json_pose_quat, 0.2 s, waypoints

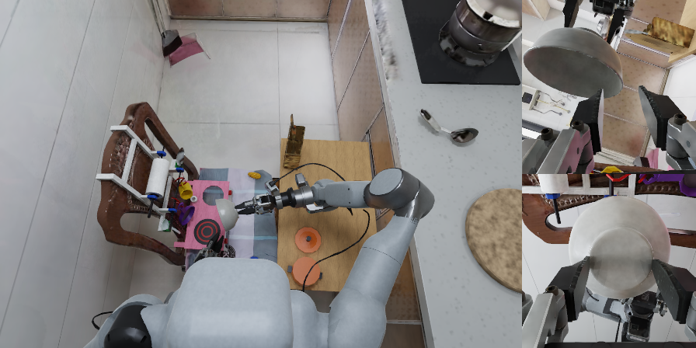R 363 52 365, -27 96 -7, -1 -8 -100, 55. L 283 114 308, 92 -38 7, -8 -37 -93, 29. Camera 28 -34 1420, 41 2 -91, 5 -100 1
{"right": {"position": [0.363, 0.052, 0.365], "rotation": [0.672, -0.728, -0.087, 0.105], "gripper": 0.055}, "left": {"position": [0.283, 0.114, 0.308], "rotation": [0.285, -0.479, 0.484, -0.674], "gripper": 0.029}}

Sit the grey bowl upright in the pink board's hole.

{"right": {"rotation": [0.671, -0.728, -0.090, 0.103], "gripper": 0.014}, "left": {"position": [0.309, 0.102, 0.309], "rotation": [0.285, -0.478, 0.484, -0.675]}}
